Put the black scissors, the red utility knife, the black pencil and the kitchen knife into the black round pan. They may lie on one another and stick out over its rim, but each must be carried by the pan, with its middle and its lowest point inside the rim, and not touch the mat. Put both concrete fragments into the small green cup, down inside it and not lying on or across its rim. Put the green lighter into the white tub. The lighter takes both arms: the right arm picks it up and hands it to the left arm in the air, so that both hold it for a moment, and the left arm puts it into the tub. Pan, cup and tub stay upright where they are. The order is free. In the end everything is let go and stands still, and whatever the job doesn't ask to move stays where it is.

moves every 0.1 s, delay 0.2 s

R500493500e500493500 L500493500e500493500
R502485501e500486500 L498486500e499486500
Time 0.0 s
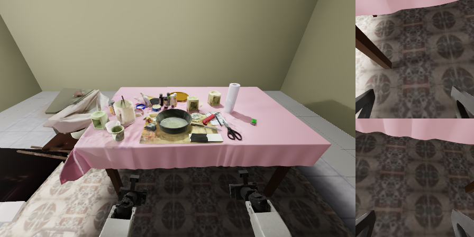C533 R583690369505563578599490502089e575658219 L440693364493564576599514497089e447658213 E500533

R502479501e500480501 L498480500e499480500
R502477501e500478500 L498477500e499478500
R502476500e501477500 L499476500e500477500
R502476501e501477500 L500477500e500477500
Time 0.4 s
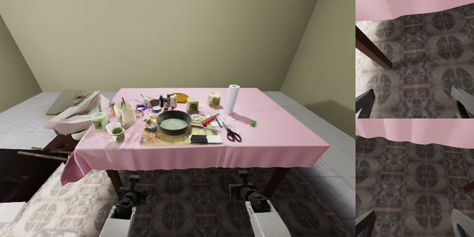C533 R585687364506563578599490501089e576656214 L442690360494564577599514496089e447656210 E500533

R502476501e500477501 L500477500e500477500
R502476501e500477500 L499477500e500477500
R501477500e500477500 L499477500e500477500
R501477500e500476500 L500477500e500476500
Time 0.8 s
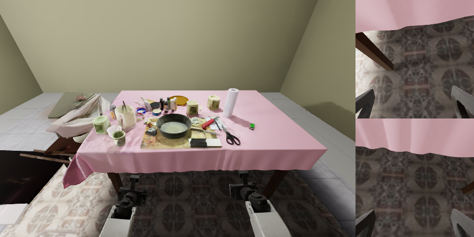C534 R584688362506563578599490501089e575657211 L441691358494564577599514496089e447657208 E500533

R501476500e500476500 L500476500e500476500
R501476501e500477501 L499476500e499477500
R501476501e500477501 L499476501e499477500
R502477501e500477501 L500477501e500477500
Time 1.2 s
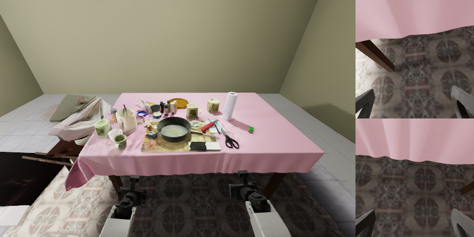C533 R586689368504563578599490503089e580658217 L443692361492564576599514498089e451657211 E500533

R502477500e501477500 L500477500e500477500
R501476500e501477500 L500477500e500477500
R501476501e500477500 L499476500e500477500
R501476501e500477501 L499476500e500477500
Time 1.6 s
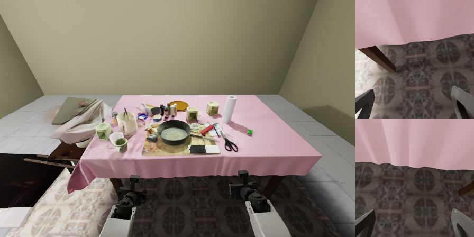C534 R586688367505563578599490502089e579657216 L443691362493564576599514498089e451657211 E500533

R502476501e500477501 L499477500e500477500
R502477500e500477500 L500477500e500477500
R501477500e500476500 L500477500e500476500
R501476501e500476500 L500477500e500476500
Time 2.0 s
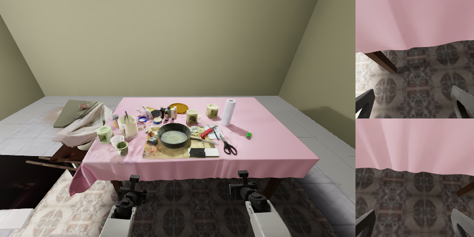C533 R584687366505563578599490501089e576655215 L441689361493564577599514497089e447655211 E500533

R502476501e501477501 L499476500e500477500
R501476501e501477500 L499477500e500477500
R501477500e500477500 L500477500e500477500
R501476500e500477500 L500477500e499477500
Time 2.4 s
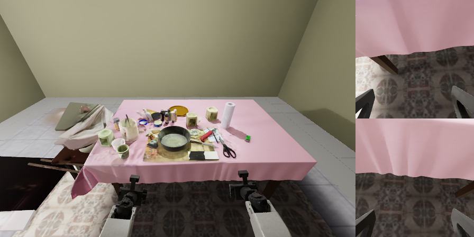C534 R586690366505563578599490502089e578658215 L443692361493564576599514497089e449658210 E500533

R501476501e500477501 L499476500e499477500
R502476501e500477501 L499476500e500477500
R501476501e500477501 L500477500e500477500
R501477500e500477500 L500477500e500477500
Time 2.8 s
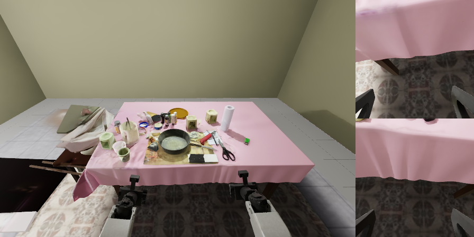C533 R587685365505563578599490502089e579654215 L444688360493564576599514497089e451653210 E500533

R502477500e500476500 L499476501e500476500
R502476500e500476500 L499476500e500476500
R501476501e500477501 L499476500e500477500
R501477501e501477501 L500477500e500477500
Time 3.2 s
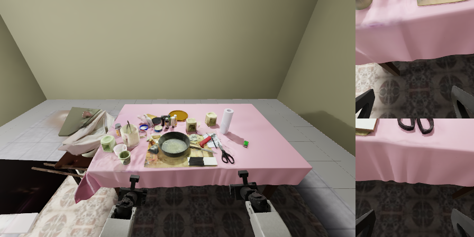C533 R588688366504563578599490503089e582657215 L445691359492564576599514498089e453657209 E500533

R501477501e501477500 L500477500e500477500
R502476500e500477500 L500477500e500477500
R501476500e500477500 L500477500e499477500
R501477501e500477501 L499476500e499477500
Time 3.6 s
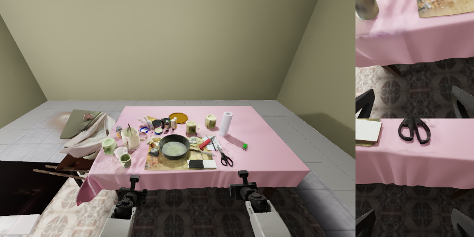C532 R584685374504563578599490503089e579654223 L441687366492564576599514499089e451653216 E500533

R502476501e500477501 L499476501e500477500
R502476501e500476501 L499477500e500477500
R501476500e500476500 L499477500e500476500
R501476500e501476500 L500476500e500476500
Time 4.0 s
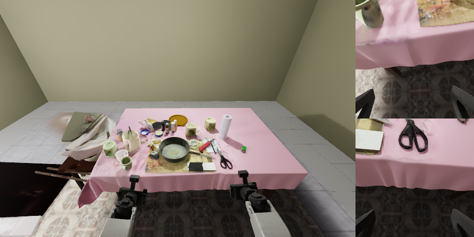C534 R585689366505563578599490502089e578657215 L442691360493564576599514497089e449657210 E500533

R501476501e500477501 L500476500e500477500
R502477501e500477501 L499476500e500477500
R501477501e500477501 L499477500e500477500
R501476501e500477500 L500477500e499477500
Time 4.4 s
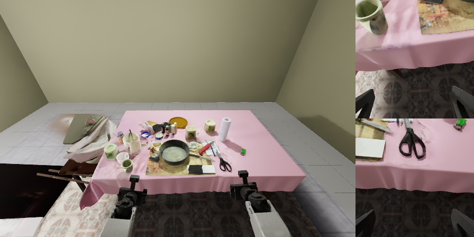C533 R585687368505563578599490502089e578656217 L442689362493564576599514497089e449655212 E500533

R501476501e501477500 L500477500e499477500
R501476500e500477500 L499477500e500477500
R502476500e500477500 L500477500e500477500
R502476501e500477501 L500476500e500477500
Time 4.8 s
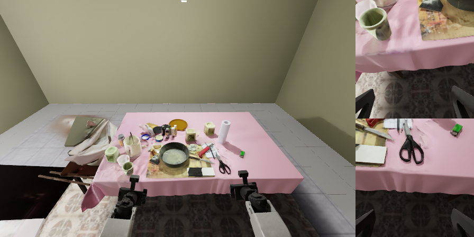C533 R584684368505563578599490502089e576653217 L441687363493564576599514497089e448652212 E500533

R501476501e500477501 L499476500e500477500
R501476501e500477501 L499477500e500477500
R501477500e501476500 L499477500e500476501
R501477500e501476500 L500477500e500476500
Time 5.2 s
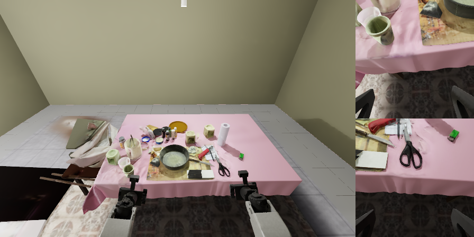C533 R585687366505563578599490502089e578656216 L442690361493564576599514497089e449655211 E500533

R501476500e500477500 L500476501e500477500
R501476501e500477500 L499476501e499477501
R501481501e500481501 L499480500e499481500
R501488501e500488500 L499488500e500488500
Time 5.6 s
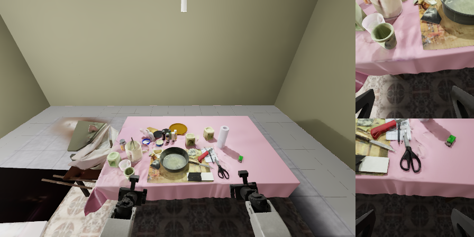C533 R586690372505563578599490502089e579659221 L443692367493564576599514497089e450659216 E500533

R501494500e500493500 L500495500e500493500
R501497500e500495500 L500497500e500495500
Re500495500 L499497500e500495500
R501498500e500495500 L499498500e500495500
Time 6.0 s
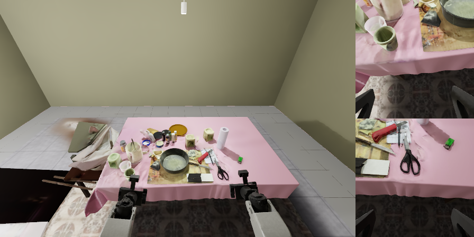C534 R585690367504563578599490504089e580659215 L442693358492564576599514499089e451659208 E500533

R501498500 L500498500
L500498500
R501498500 L500498500
L500498500
R500498500
L500498500
R500498500 L500498500
R500498500 L500498500
R500498500
R500498500
L500498500
L500498500
R500498500 L500498500
R508501496498503501500 L505501500498507501500
R515504492497505502500 L510504500497514501500
R526507487495509503500 L512508501495522503500
R529510483493511504500 L510509502494526504500
R532513480492512505500 L512510503494530505500
R534512480493512505500 L514510504494532505500e438475532
